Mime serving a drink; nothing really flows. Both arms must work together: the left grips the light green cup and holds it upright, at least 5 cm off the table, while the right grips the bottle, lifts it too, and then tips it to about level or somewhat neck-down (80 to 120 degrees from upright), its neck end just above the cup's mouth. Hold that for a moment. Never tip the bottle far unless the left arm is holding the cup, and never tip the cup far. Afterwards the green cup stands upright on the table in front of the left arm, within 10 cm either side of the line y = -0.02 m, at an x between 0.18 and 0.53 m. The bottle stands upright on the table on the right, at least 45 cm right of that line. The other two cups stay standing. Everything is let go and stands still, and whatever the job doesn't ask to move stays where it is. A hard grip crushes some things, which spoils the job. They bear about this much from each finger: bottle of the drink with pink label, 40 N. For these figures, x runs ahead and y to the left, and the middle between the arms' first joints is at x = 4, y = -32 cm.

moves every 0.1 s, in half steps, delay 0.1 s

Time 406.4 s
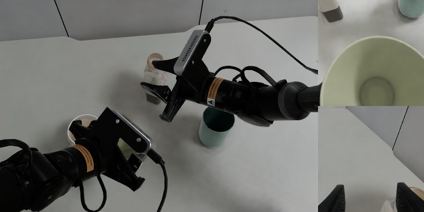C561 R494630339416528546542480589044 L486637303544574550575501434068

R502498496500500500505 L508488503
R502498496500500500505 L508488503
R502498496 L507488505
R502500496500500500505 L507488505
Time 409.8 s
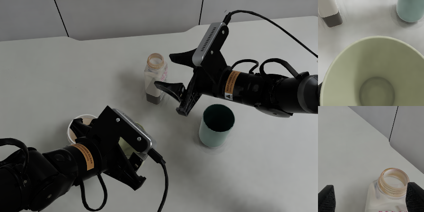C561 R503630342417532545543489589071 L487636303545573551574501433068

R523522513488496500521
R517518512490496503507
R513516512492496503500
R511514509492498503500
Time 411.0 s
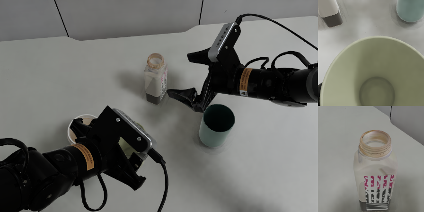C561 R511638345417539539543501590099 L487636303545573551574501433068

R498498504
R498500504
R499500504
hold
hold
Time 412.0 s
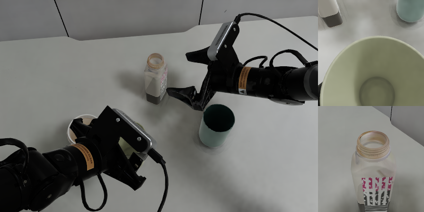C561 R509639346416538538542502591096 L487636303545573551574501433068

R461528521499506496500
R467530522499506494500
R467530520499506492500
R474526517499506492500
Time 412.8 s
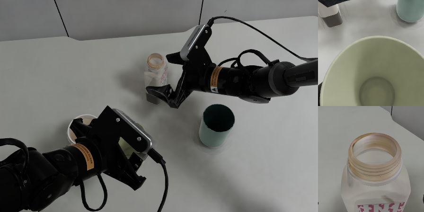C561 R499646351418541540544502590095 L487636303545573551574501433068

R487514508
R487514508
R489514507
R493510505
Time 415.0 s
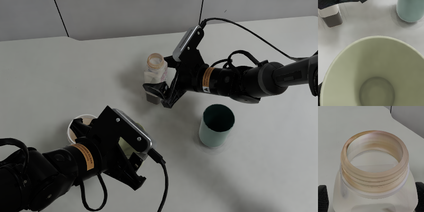C561 R496649353419542540545501589073 L487636303545573551574501433068

R500500500500500500490
R500500500500500500490
R500500500500500500490
R500500500500500500490
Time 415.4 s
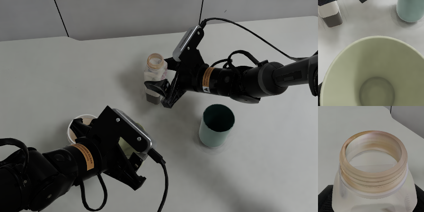C561 R496649353419542540545501589059 L487636303545573551574501433068

R500500498498500500490
R500500498498500500495
R500500498500500500495
R501470496500500500495 L502496488500502498500
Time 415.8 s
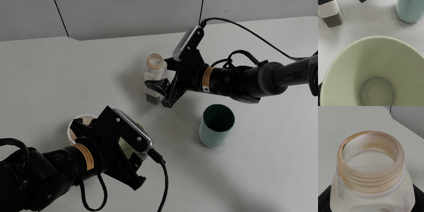C561 R496649353419542540545501589058 L487636303545573551574501433068

R499442492502500500505 L501494476500504498500
R499422474506500501500 L500494466500506498500
R498412455514500502500 L499494460498508500500
R497418443516500502500 L497496459498508502500
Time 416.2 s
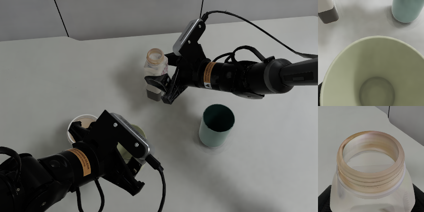C561 R496642352420543542546499589058 L487634300548571551573500432068

R501432434520500501500 L496498455498510504500
R503442430522500499500 L494500451498512504500
R506448424524500499500 L493500449496512503500
R504462450518500500500 L493504463496510503500
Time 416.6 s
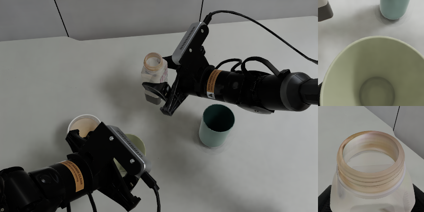C561 R496632340420540545545489589058 L487632294551571549569500428068

R505462448520500501500 L493504463495510505500
R505460442522500501500 L493502459498512504500
R506460434522500501500 L492502455496512503500
R505464446520500503500 L493504463498510504500
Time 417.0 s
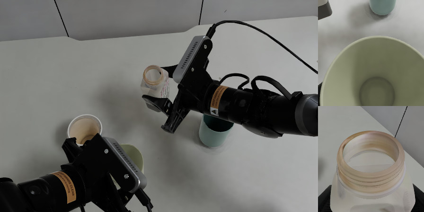C561 R496627330421537548544479587058 L487631289554571546565500424068

R506468456516500502500 L494504467495508505500
R507472465514500502500 L493504473496506503500
R506472469514500502500 L493506475498506504500
R506476472512500504500 L495506479498506504500
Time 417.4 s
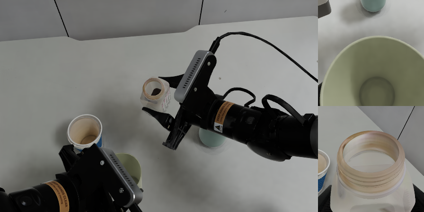C561 R497624323421534550543472586058 L486630285555571544562500422068

R505478478510500503500 L494508481498506504500
R504480482510500503500 L494508483497504506500
R502480484510500503500 L494508483497504506500
R502480484508500503500 L494508483496504503500
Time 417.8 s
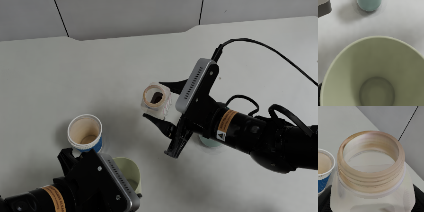C561 R497622319421532551542468585058 L486630283556571543560500420068

R504480484507500505500 L494506485498504504500
R504482488507500505500 L496508487498504504500
R503484492505500505500 L495508489
R502484498505502505500 L495510491496502503500
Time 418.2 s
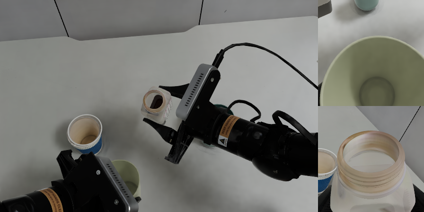C561 R497622316421532552541466585058 L486629282557570542559501419068

R502482500505502505500 L497508492
R502484500505500505500 L497508494497502506500
R502486500503500504500 L495508493
R502488500 L497506496
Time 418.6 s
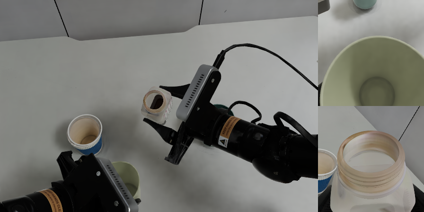C561 R498621316421531552542466584058 L485630281557571541559500419068

R500490500 L498504498
R500492502
R500496502
hold
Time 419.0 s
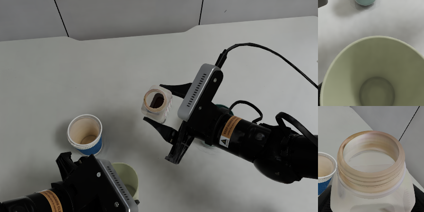C561 R498620316420530553543466584058 L485630281556572541559501419068

hold
hold
R493496491514494498500
R486492484529490496500
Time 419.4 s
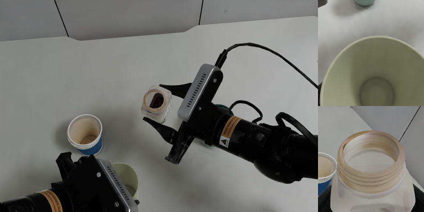C561 R497620316420529553542465584058 L485630281556572541559501419068

R482490480541488491500
R479492477546486490500
R480494479546488488500
R480496479546488488500
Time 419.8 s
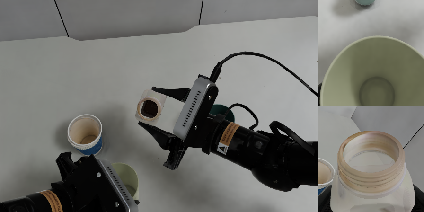C561 R495617312416520551534446577058 L485630281556572541559501419068

R481496477546488488500
R481496477544488490500
R481496477544488490500
R479496477544488488500
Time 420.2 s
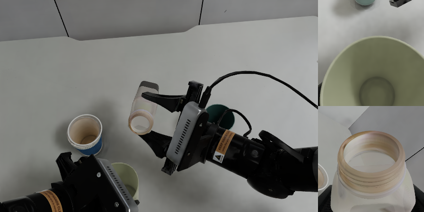C561 R491615309413512548525426563058 L485630281556572541559501419068

R479496477546488488500
R477498475546486488500
R477496473546484488500
R475494473546484488500
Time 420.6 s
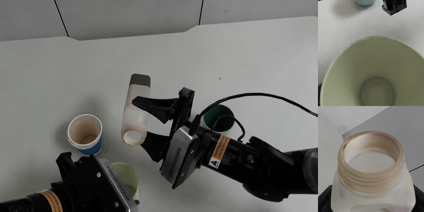C561 R488613305410505544516412544058 L485630281556572541559501419068

R475494473548484488500
R473492472548486490500
R475488477545486492500
R477488479539488493500
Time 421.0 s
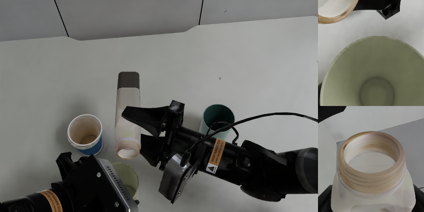C561 R485612301407501536507403521058 L485630281556572541559501419068

R480490483533490494500
R485496492521494497500
R485496492519494496500
R485496490521494495500
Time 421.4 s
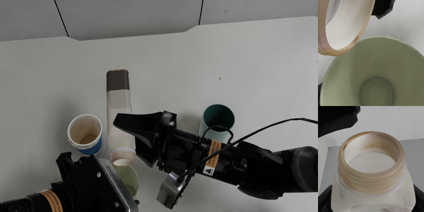C561 R483611298405499531503400506058 L485630281556572541559501419068

R483494490525492495500
R483496490523492495500
R487498494517496496500
R492500499508498497500
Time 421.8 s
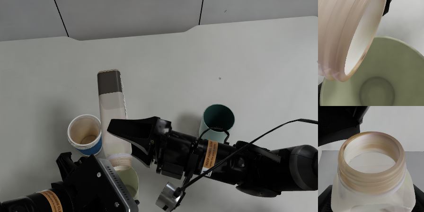C561 R481610296403497526501400494058 L485630281556572541559501419068

R494502503
R493502505
R493502505
R495502505
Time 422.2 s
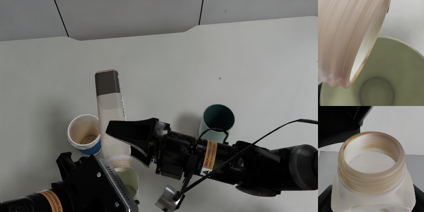C561 R481609295403497525501400492058 L485630281556572541559501419068

R496504503
R498506502
R498506502
hold
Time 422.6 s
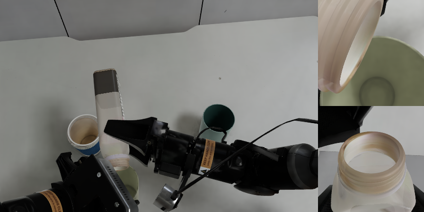C561 R480610296403497525501400492058 L485630281556572541559501419068

hold
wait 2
R514502520487508504500
R525504542473516509500
R535506557462522511500
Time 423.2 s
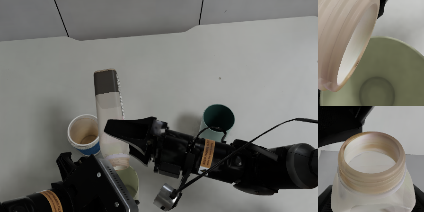C561 R480610297404498526501400494058 L485630281556572541559501419068

R544510564456524514500
R546510564456526514500
R548508563458526517500
R548508563457526519500
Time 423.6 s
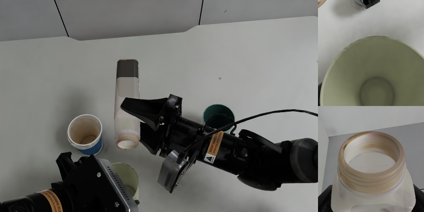C561 R486612307408500539507401515058 L485630281556572541559501419068

R548510563457526519500
R549510561459526521500 L481504508500490498500
R549514561459526521500 L462510515498482498500
R551516561459526519500 L445516521498474498500
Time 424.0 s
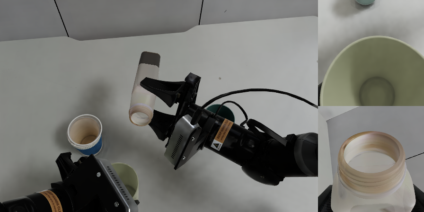C561 R492613317415501552519408534058 L484631281555572542560501420068

R551520561457526519500 L434516524500472498500
R551526561457526519500 L435516522500470498500
R549526559457526519500 L435516522502470498500
R549524561459526521500 L435516522500468498500
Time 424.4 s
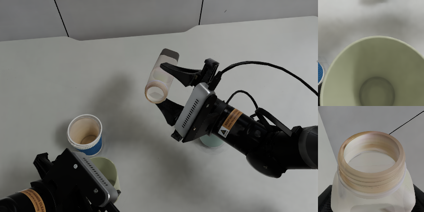C561 R500616327423506563534420549058 L474633285548573549571500430068

R547524560459526521500 L435514522502468498500
R547524560461526523500 L437514522502468498500
R547524560461526523500 L439514520502468498500
R547524560463528523500 L441514521504468499500
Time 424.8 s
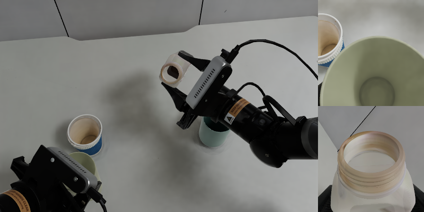C561 R507620337431512572550436559058 L464636288538574556583500444068

R547526560461528521500 L443512521504470497500
R547526560463528521500 L443514521504470497500
R549528561463528523500 L443514519504470497500
R549530559463528523500 L445516521502470496500
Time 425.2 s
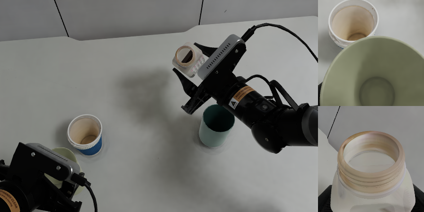C561 R514624346441520578565454561058 L455639291528573562591500459068

R549532559463530523500 L445518523502468498500
R549534559463530523500 L446522529504470499500
R551536561465530524500 L446530531502470498500
R553540561465530522500 L454538530502474498500
